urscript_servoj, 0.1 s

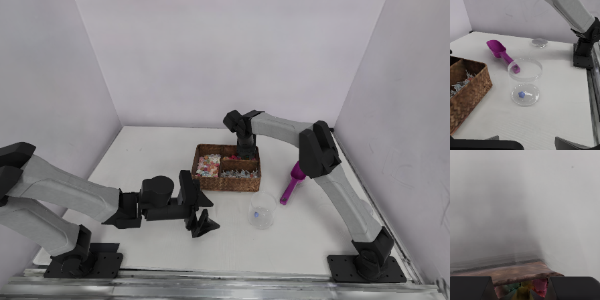R joints 42 144 129 -58 28 44, 430 -93 34, 51 -17 -85, -16 -98 10, 15. L joints -73 79 26 34 0 0, 112 38 99, 28 -90 -33, -96 -29 -1, 73. Camera -250 2 678, 75 0 -66, 1 -100 1
servoj([0.7261, 2.5149, 2.2579, -1.0083, 0.4805, 0.7736]) # right
rq_move(203) # right
servoj([-1.2725, 1.3833, 0.4584, 0.5883, -0.0034, 0.0043]) # left
rq_move(2) # left

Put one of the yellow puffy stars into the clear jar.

servoj([0.7344, 2.4430, 2.2345, -1.0036, 0.4768, 0.7746]) # right
rq_move(212) # right
rq_move(3) # left
